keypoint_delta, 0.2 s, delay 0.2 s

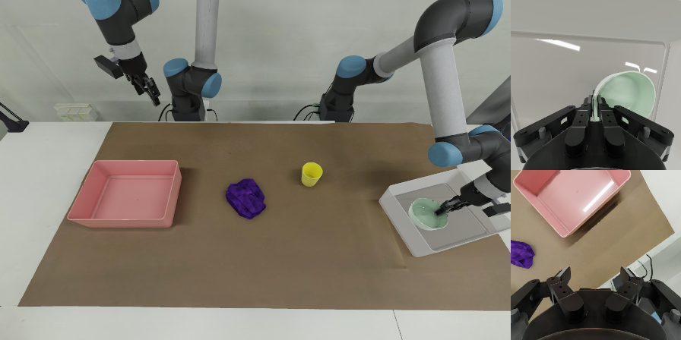R -362 497 636, -1 100 1, -77 -1 64, 85. L 680 760 337, -22 97 -5, -94 -23 -24, 8. Camera 798, 0 83 56, 100 0 0

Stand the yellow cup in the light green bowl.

R500500500 L494441509479495496525505506
